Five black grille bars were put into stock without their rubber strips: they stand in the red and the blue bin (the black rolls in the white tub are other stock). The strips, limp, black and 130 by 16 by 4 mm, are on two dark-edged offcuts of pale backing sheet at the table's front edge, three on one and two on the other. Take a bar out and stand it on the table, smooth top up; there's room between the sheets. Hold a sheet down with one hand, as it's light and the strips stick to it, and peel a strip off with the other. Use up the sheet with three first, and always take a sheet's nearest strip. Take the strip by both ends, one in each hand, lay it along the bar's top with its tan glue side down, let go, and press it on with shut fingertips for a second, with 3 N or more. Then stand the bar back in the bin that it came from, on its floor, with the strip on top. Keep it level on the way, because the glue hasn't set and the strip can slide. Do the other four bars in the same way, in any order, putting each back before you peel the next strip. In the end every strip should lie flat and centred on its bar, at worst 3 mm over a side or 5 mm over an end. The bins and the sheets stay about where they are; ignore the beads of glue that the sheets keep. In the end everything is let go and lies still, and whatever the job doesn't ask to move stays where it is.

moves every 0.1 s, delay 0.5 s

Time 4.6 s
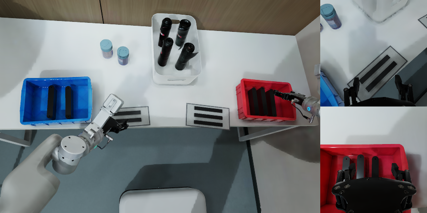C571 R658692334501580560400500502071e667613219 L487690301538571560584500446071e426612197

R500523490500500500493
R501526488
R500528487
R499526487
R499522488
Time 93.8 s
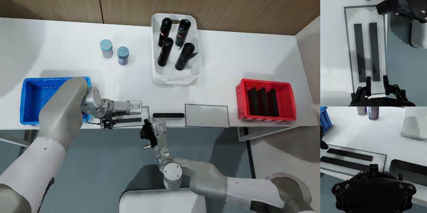C571 R514713304469547582406500465000e605647233 L482712301526597503512500401024e449609232

hold
R500507500 L500508500
R500514500 L500516499
R501515499 L501519497
R501512499 L501516498
R500509499 L501512499
R500508499 L502511499
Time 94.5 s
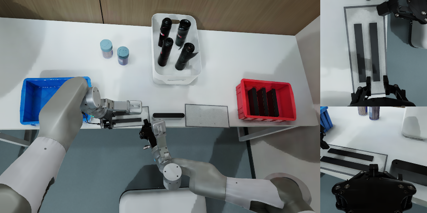C571 R513713303468547582407500464000e605648233 L481712302526597503512500401024e449609232

R500504500 L502507499
R501504499 L502504499
R502503498 L502503498500500499486
R502503498 L502503498500500499486
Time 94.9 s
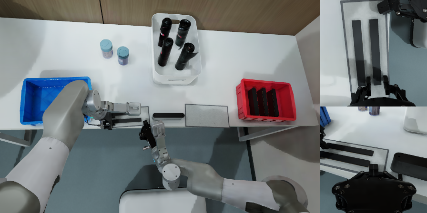C571 R513718303468547582407500464000e603649231 L481717301525597503512500401024e451612233

R502503498 L501503497500500500490
R502504499 L501503498500500500495
R502503499 L501502498500501500495
R502503499 L500502498499501500495
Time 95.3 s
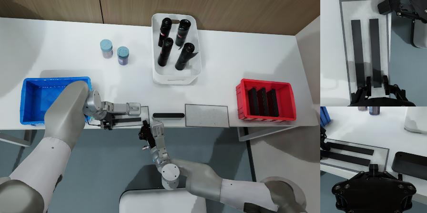C571 R513719304468546583407500464000e602650230 L481719302526597503512500401022e452613233

R502503499 L500502498499500500505
R502503499 L501503498
R502503499 L501502498
R502503499 L500502498
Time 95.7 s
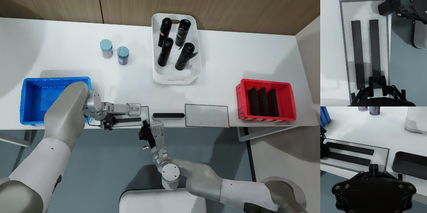C571 R513719303468546583407500464000e602650230 L481719302526596504512501401015e451613233

R502503499 L500502498
R502503499 L500502498
R502503499 L500502498
R502503499 L501502498
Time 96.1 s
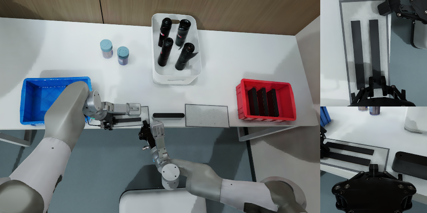C571 R513719303468546583407500464000e602650230 L481719302526597503512500401015e451613233

R502503499 L502496499
R502503499 L503490500
R502503499 L504483502
R502503499 L506478505501501499500
R502503499 L508476506501501497500
R502503499 L509473507501500496500
R502503499 L507469506502500494500
R502503499 L504466505502500492500
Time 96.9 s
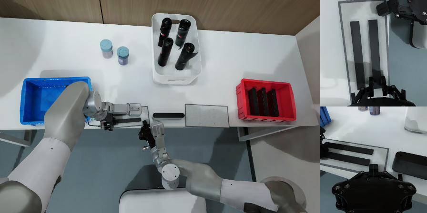C571 R513719303468546583407500464000e602650230 L482717301525597502512499401015e451612232

R502503499 L501469504502500491500
R502503499e501505495 L501472503502500491500
R502503499e501505495 L499483502502499495500
R502503499 L499492503
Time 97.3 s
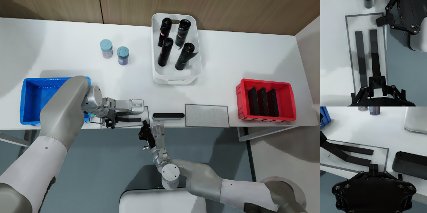C571 R513719303468546583407500464000e602650230 L485707302530595503511499401015e448608231

R502503499 L500496502
R502503499 L500496503
R502503499 L500496503
R502503499 L500497502
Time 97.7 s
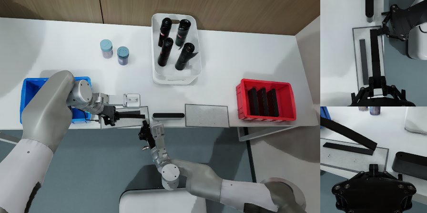C571 R513719303468546583407500464000e602650230 L485698302540591504512500401015e444605229

R502503499 L500498502
R502503499
R502503499
R502503499
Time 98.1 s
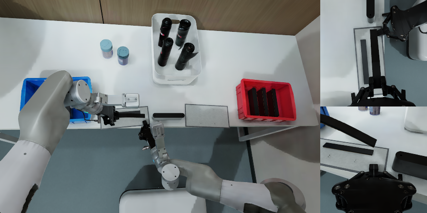C571 R513719303468546583407500464000e602651229 L486698302540591505512500401015e444605228

R502503499
R502503499
R501499503 L501498500
R501495506 L500497500
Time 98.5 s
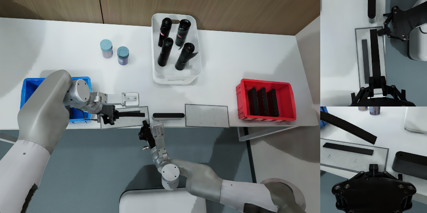C571 R513719303468546583407500464000e602650230 L485697303540591505512500401015e444605228

R506483502 L501495500500500497500
R512471497 L500494499500500494500
R515468499502495501500 L504497500501500495500
R517472502501489501500 L509500500500500497500
R525481508501482500532 L520501501
R526485511502478500532 L526503502500502499500
R531488514502478499525 L529504502
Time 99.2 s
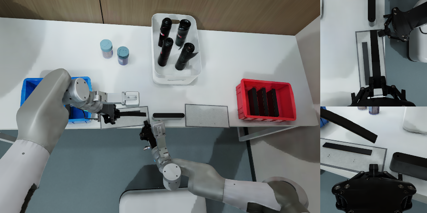C571 R516715302469548582407500464000e608648232 L487695303545589505511500401015e444605228

R529488513502477499507 L529504502
R530488514502477499500 L529503502499502500500e513498512
R531489515502478499500 L529503502e514498512
R531488515502478499500 L527502504
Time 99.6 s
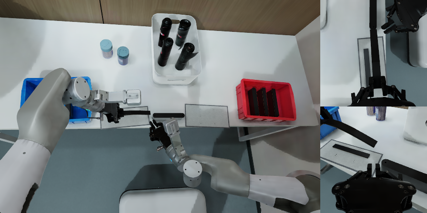C571 R523708302449548571418499442025e625641235 L493694304547588506511501401015e445605229

R531489515502477499500 L527502503500502501500
R530489516502477499500 L528502503
R530490516502478498500 L528502504
R528490515502477499500 L528502504500501500500
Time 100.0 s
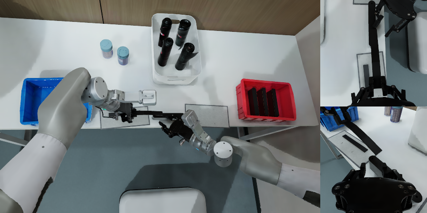C571 R534706304427549549444498417032e639631237 L505695305548588504509500400015e450606233

R528491514502477499500 L528503503
R523494513502483499500 L523503502500502500500
R516494512502487499500 L517503501
R507498506501493499500 L508503500
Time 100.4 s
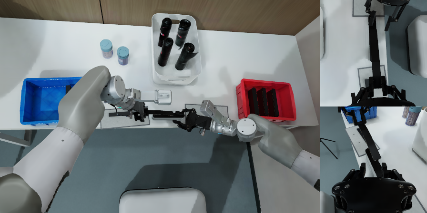C571 R544703306416549524471498404032e640625239 L514696306547588503507500400015e455606237

R500499505 L503503499
L499502499
L499502499
hold
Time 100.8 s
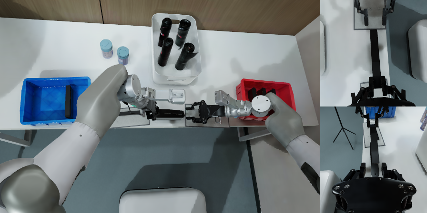C571 R556700309413550496504499400032e629626243 L525696308548588503505501400015e460607240

hold
hold
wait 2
R493502499
R486505498500501500500
